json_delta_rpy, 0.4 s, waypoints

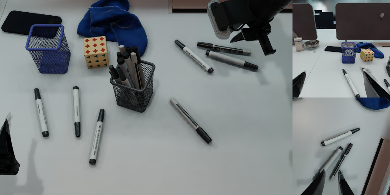R 497 -186 120, 17 35 -92, 92 28 28, 22. L 247 291 159, 100 -3 -1, -3 -100 1, 88. Camera -24 -16 687, 53 3 -85, 1 -100 -2

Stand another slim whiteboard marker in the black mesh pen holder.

{"right": {"position": {"x": 36.9, "y": -64.5, "z": -50.1}, "rotation": {"roll": 19.2, "pitch": 15.1, "yaw": -19.8}}, "left": {"rotation": {"roll": 0.0, "pitch": -0.1, "yaw": 0.0}}}
